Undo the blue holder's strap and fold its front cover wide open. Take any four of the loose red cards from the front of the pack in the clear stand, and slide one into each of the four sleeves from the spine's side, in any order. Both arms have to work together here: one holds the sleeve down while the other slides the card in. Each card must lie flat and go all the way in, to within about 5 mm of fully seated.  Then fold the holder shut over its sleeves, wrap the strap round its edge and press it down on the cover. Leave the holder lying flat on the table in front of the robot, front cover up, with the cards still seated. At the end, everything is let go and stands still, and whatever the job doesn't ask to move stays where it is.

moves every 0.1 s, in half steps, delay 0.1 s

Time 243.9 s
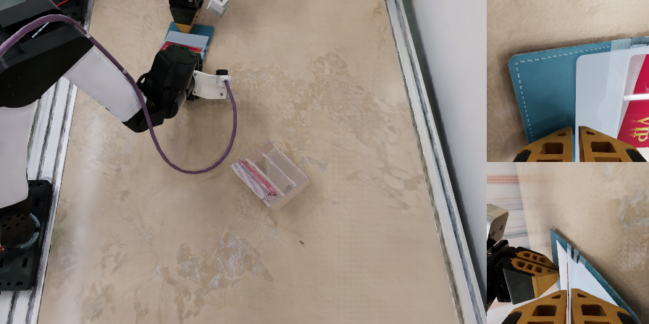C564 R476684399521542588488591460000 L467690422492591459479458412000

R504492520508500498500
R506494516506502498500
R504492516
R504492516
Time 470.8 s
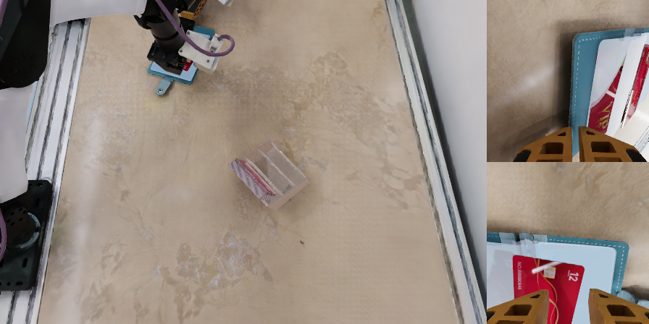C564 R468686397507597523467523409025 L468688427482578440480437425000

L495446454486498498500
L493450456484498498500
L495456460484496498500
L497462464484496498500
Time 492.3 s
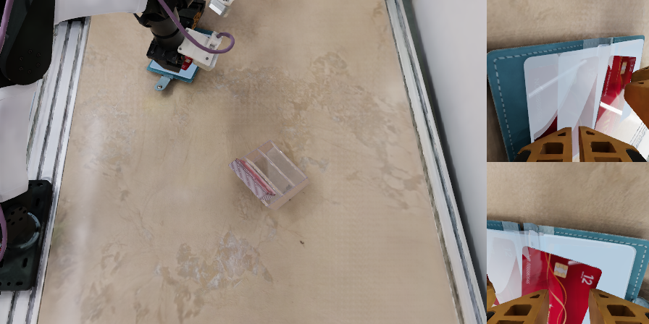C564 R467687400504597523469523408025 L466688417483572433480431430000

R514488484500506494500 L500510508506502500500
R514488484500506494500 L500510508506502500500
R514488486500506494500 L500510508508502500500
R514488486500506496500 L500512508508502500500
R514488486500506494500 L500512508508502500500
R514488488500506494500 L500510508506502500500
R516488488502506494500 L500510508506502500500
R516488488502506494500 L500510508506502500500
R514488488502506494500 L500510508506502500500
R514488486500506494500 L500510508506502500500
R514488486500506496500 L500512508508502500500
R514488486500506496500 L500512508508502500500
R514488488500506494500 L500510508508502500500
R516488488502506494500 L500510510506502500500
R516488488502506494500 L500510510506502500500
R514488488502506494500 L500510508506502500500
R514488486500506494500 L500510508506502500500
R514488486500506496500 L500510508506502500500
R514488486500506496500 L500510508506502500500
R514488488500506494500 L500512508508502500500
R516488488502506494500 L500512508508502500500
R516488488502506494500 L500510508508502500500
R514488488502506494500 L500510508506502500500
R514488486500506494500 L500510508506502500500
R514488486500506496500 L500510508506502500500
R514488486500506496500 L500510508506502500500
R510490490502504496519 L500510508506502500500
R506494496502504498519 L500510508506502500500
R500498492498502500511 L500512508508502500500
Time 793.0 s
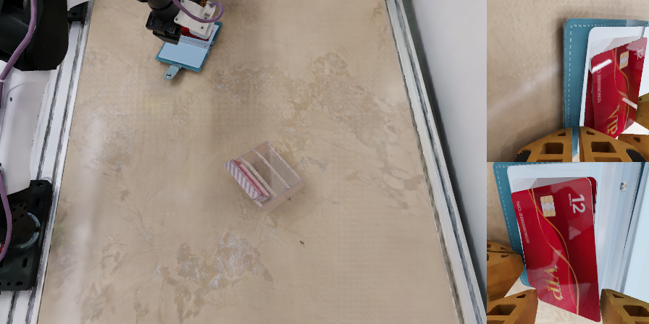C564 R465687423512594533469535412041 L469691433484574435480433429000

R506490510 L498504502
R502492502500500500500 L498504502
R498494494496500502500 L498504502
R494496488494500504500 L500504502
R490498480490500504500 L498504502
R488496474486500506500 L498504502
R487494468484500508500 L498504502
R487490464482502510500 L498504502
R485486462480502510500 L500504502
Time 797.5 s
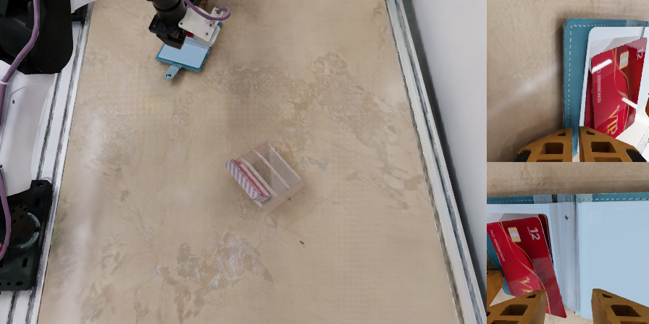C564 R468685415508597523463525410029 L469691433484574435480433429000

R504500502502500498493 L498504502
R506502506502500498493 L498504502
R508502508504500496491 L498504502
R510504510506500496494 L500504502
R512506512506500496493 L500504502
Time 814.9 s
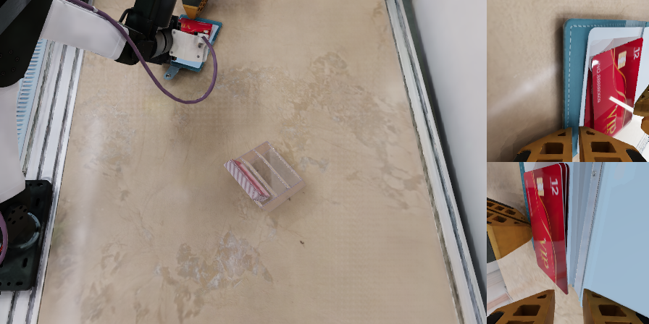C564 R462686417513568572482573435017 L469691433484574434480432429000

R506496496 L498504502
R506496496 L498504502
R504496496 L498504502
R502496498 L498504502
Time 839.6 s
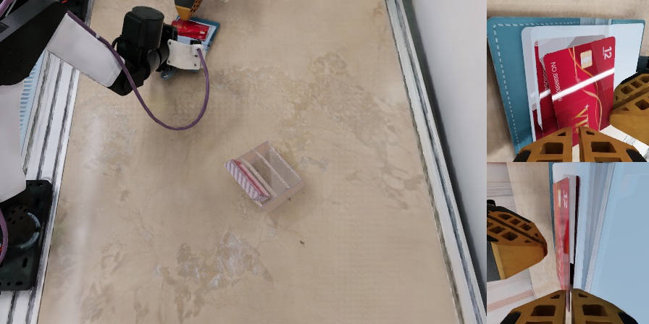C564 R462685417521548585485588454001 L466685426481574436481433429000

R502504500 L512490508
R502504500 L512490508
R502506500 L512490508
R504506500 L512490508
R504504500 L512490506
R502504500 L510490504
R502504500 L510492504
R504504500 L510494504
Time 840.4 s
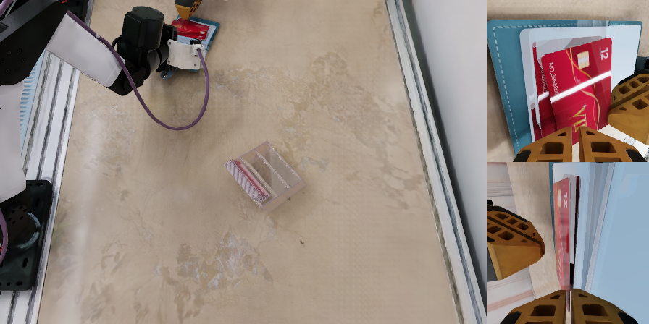C564 R462685417521548585485588454001 L466685426482574436480433429000

R502504500 L508496504
R502504500 L510496504
R502504500 L510496504
R504504500 L510496504
R502504500 L508496504
R502504500 L510496504
R502504500 L508496504
R504504500 L508496504
R504504500 L508496504
R502504500 L508496504
R502504500 L508496504
R504504500 L508496504
R504504500 L508496504
R502504500 L508496504
R502504500 L506496502
R504504500 L504498500
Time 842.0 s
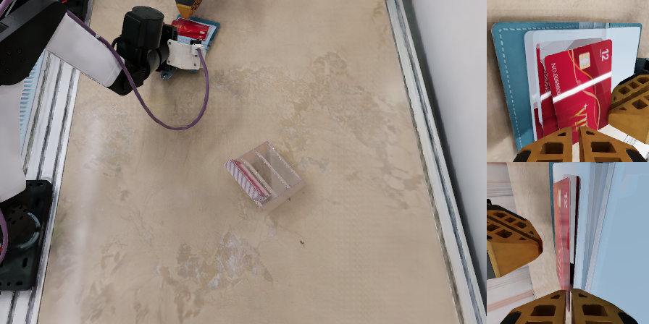C564 R462685417521548585485588454001 L467684427482574435480433428000

R504504500
R504504500
R504504500
R502504500 L500510504502502500500
R502504500 L498520508
R504504500 L498522510
R502504500 L494526510
R502504500 L490532510
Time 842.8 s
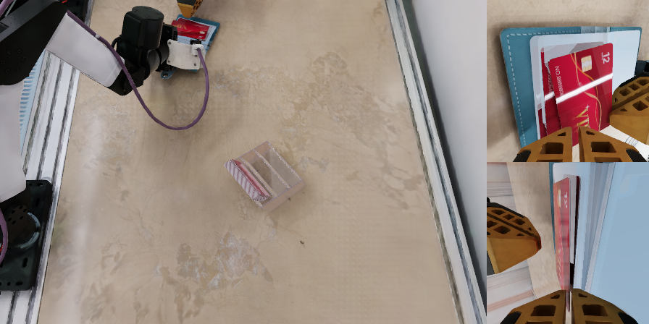C564 R462685417521548585485588454001 L468684427484575435480433428000

R502504500 L486534508
R504504500 L484538506504504504500
R502504500 L480540504504504506500
R502504500 L478542502502504508500
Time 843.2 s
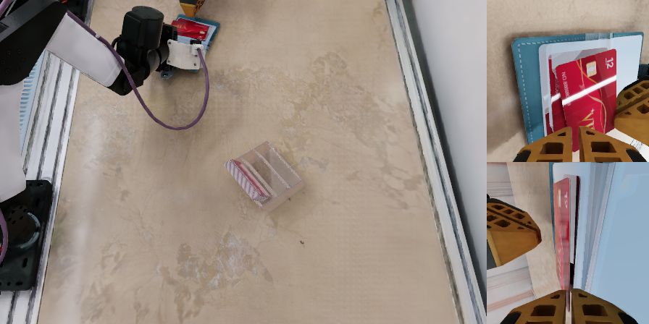C564 R462685417521548585485588454001 L469685428486575435478434428000

R504504500 L478540502504504510500
R502504500 L476538502504504510500
R502504500 L476532500502502510500
R502504500 L476526498500502512500
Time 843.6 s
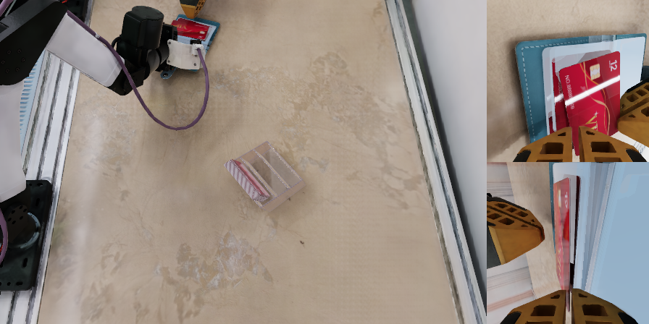C564 R462684417521548585485588454001 L469686428487575435477434428000

R502504500 L476524498500502512500
R502504500 L478524498500502512500
R502504500 L478524498500502512500
R502504500 L478524498500502512500
R502504498 L476524498500502512500
R502504498 L476524498500502512500
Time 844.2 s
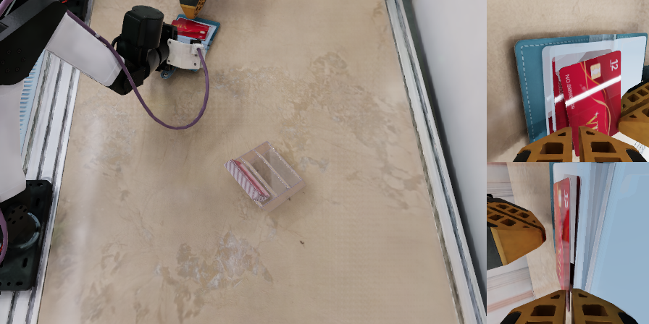C564 R462684417521548585485588454001 L469686428487575435477434428000

R502504498 L478522498500502510500
R502504498 L478522498502502510500
R502504498 L478522498500502510500
R502504498 L480520498500502510500
R502504498 L480520498500502510500
R500506498 L480520498502502510500
R500504498 L480520498500502510500
R500504498 L480520498500502510500
R500504498 L480520498500502510500
R500504498 L480520498502502510500
R500504498 L480520498502502510500
R500504498 L482518498500502508500
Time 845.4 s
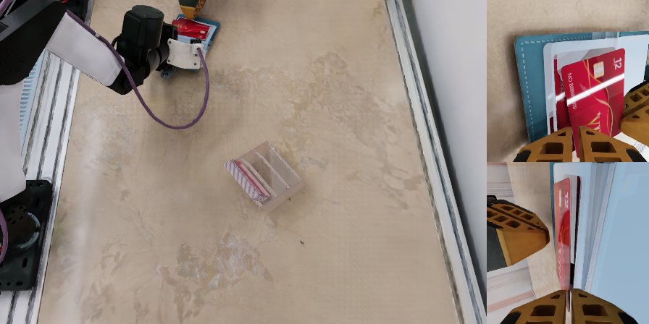C564 R462684418521548585485588454001 L469687428486575435478434428000

R500504498 L484516500500502508500
R500504498 L484514500502502506500
R500504498 L484514498502502506500
R500504498 L484512498502502506500
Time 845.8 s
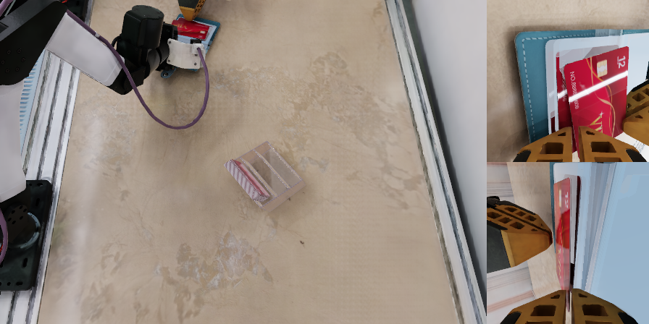C564 R462684418521548585486588454001 L468687428485575435479434428000

R500504498 L486512500502502506500
R500504498 L488512500
R500504498 L488512500
R500504498 L490516500
R500504498 L494522500502502504500
R500504498 L494524500
L494522500
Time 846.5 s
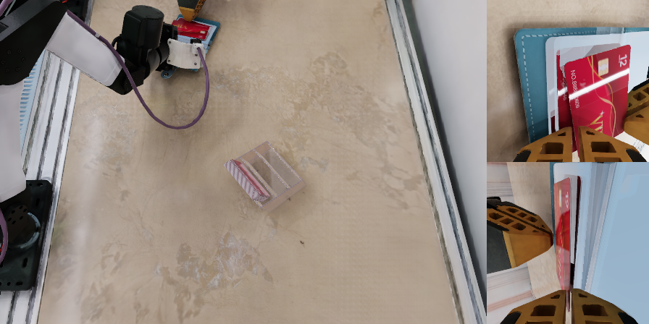C564 R462685417521548585486587453001 L468688428485575435479433428000

L494520500
L492518500
L490516500
L490516500
L490516500
L490516500
L490516500
L490516500
L490514502
L492514502
L490514502
R498500496 L490514502
R496498492 L490514502
R494498488 L490514502
R492498484 L490514502
R490496482 L492514502
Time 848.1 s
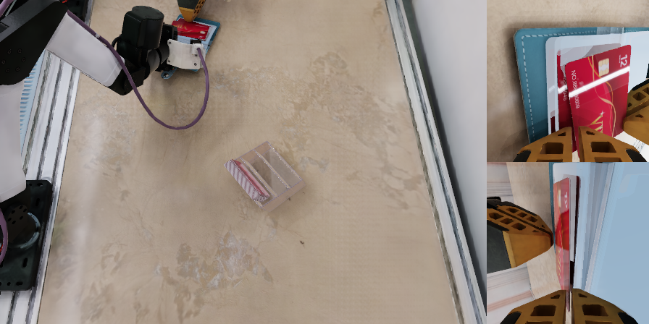C564 R462685417521548585486588454001 L468688428485574435479433429000

R488496478 L492516502
R488492476500500500500 L494514504
R488490474 L494514506
R490488478 L496514508506502502500
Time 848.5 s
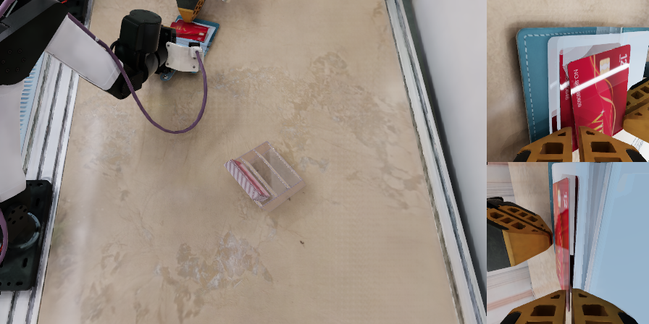C564 R462685416522547585486588455001 L467688427485573434480432430000

R492488480 L496514508506502502500
R492488484 L496512508506502502500
R492490484 L496512506506504502500
R494488484 L496512506506504502500
R494488484 L496512506506504502500
R494488484 L496512508506502502500
R494488484 L496512508506502502500
R494488484 L496512508506502502500
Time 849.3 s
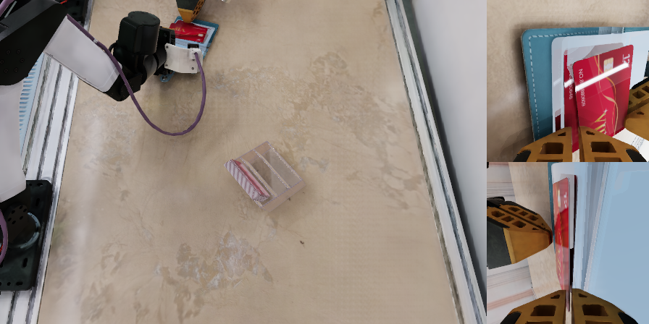C564 R461685415522547585486588455001 L467688427484573433480432430000

R494490488 L498512508506504502500
R498490496 L500502504
R500492500 L500502504
R500492500 L500502504
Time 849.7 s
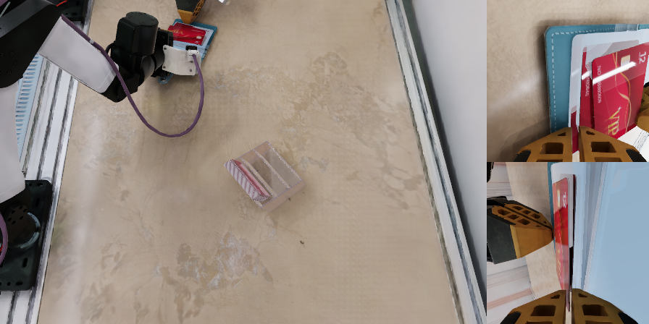C564 R460685413522548585485587454001 L467689427483573434480432429000

R500492500 L500502504
R500492500 L500502504
R500492500 L500502506
R500492502
R500494502
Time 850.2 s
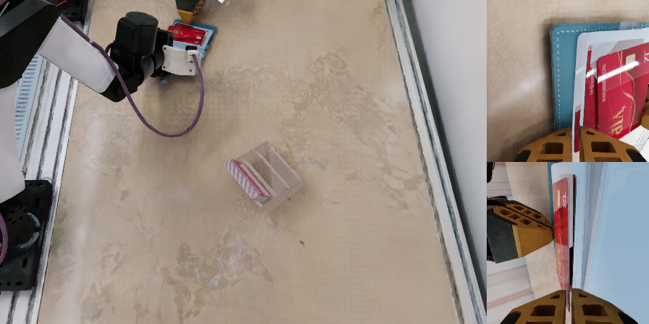C564 R460684413522549585485587453001 L467690428483574435480433429000

R500494502
R502494502
R502494502
R500494502
R502494502
R502494502
R502494502
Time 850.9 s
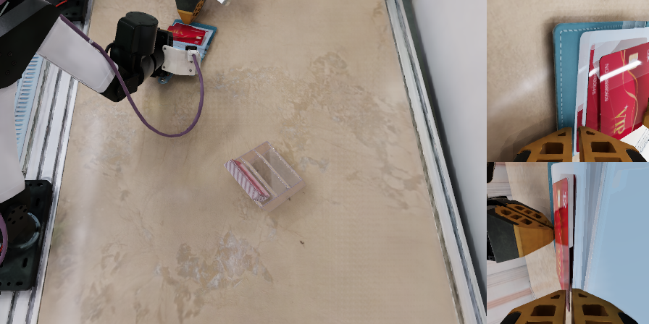C564 R460684413522549585485587453001 L467690428483575436479434428000

R502494502 L502494496
R502494502 L502494496
R502494502 L500478500
R502494502 L498464506498500500500
R502494502 L488454498498498502500
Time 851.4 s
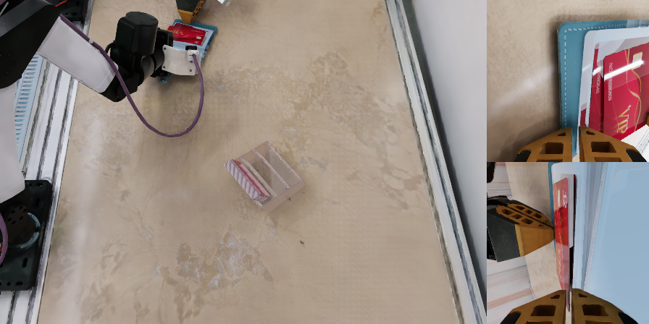C564 R460684413522549584485587453001 L467690429482575437479434428000

R502494502 L478448488496496502500
R502496502 L478454476496496498500
R500496502 L481464466494494494500
R500496504 L481476468494494498500
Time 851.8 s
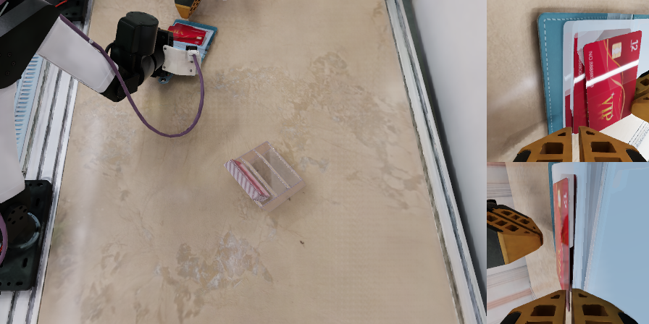C564 R461684413522549584485587453001 L465686428482576437479435427000

R500496504 L487488470494494498500
R500496504 L498494474492494494500
R500496504 L500492476492494492500
R500496504 L502494480492494492500
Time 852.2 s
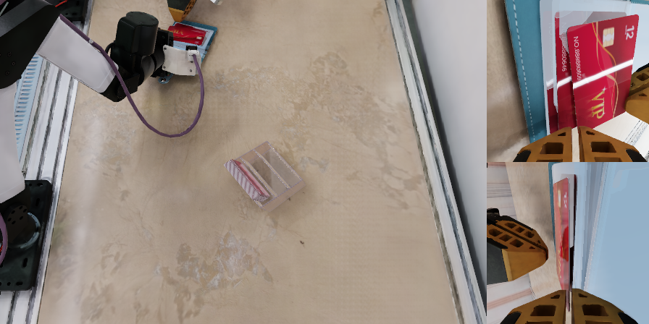C564 R461684413522549584485587453001 L462687426480576438481435427000

R500496502 L506496482492494492500
R500496502 L506498484490494494500
R500496504 L504500484490496494500
R500496502 L504498484490496494500
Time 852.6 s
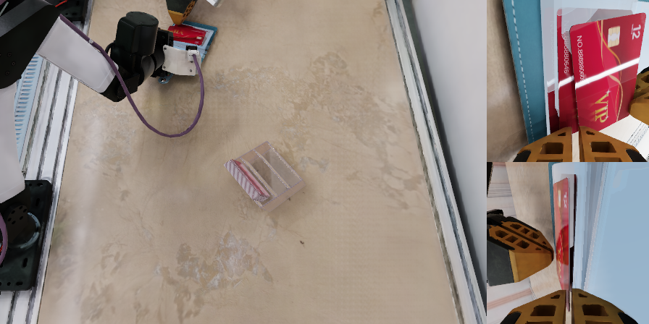C564 R461684413522549584485587453001 L462688425480576438481435427000

R500496502 L504498484492496496500
R500496504 L504496486492496494500
R500496504 L504494488494496494500
R500496504 L504494488494496494500
R500496504 L504494488494496494500
R500496504 L504494488494496494500
R500496504 L504494488494496494500
R500496504 L504494490494498494500
R500496504 L504494490494498496500
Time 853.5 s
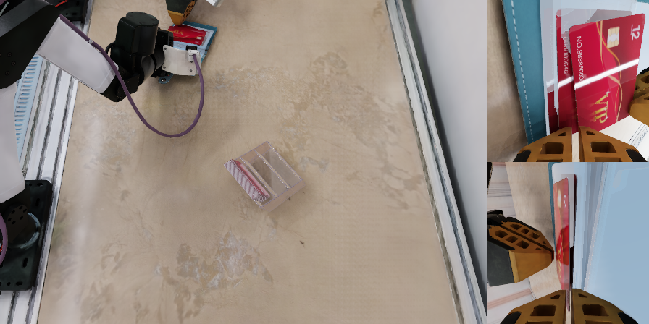C564 R461684413522549584486587453001 L462688425481576437481435427000

R500496502 L504494492496500496500
R500496502 L504496492
R500496502 L502496494
R500496502 L502496494
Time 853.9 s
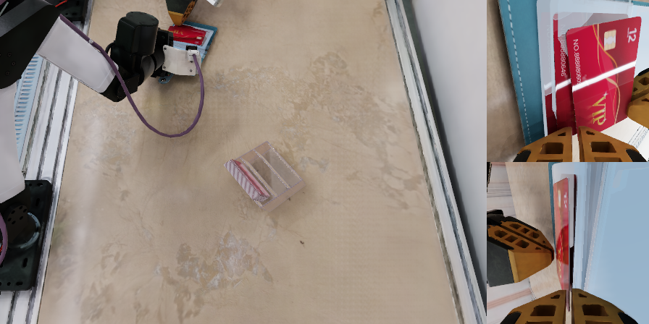C564 R461684413522549584486587453001 L462688425482575437480434427000

R500496502 L502496494
R500496502 L502494494
R500496502 L502494494
R502496502 L502496494
R502496502 L502496496
R500496502 L500496496
R502496502 L500496496
R500496502 L500496496
R500496502 L500496496
R502496502 L500496496
R500496502 L500496498
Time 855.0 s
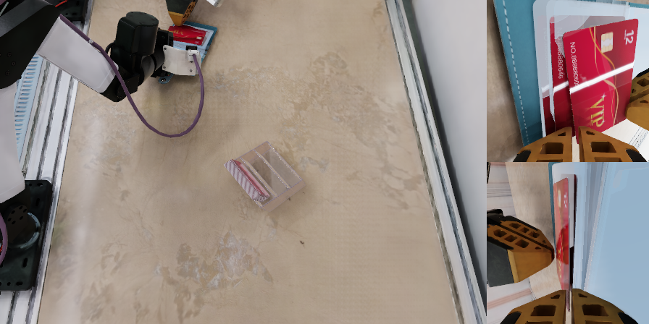C564 R461684413522549584486587453001 L462687424483575436480434428000

R500496502
R500496502
R500496502
R500496502
R500496502 L500502502
R502496502 L500508504
R502496502 L500510504
R500496502 L500514506
R500496502 L500518508
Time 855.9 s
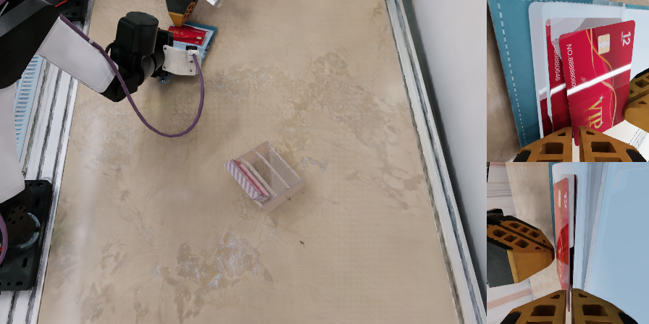C564 R461684413522549584486587453001 L462687424483575436479434428000

R500496502 L500518508
R502496502 L500518508
R502496502 L500514506
R502496502 L500508504
R500496502 L500510504
R500496502 L500510506
R500496502 L500510506
L500510506
R502496502 L500510506
R502496502 L500510506
R502496502 L500508506
R502496502 L500508504
R500496502 L500508504
R500496502 L500508502
L500508502
L500508502
L500508504
L500508504
L500508504
L500508502
L500508502
L500508502
L500508504
L500508504
R500498498 L500508502
R500496496 L500508502
R500496494 L498508502
R498496490 L500508504
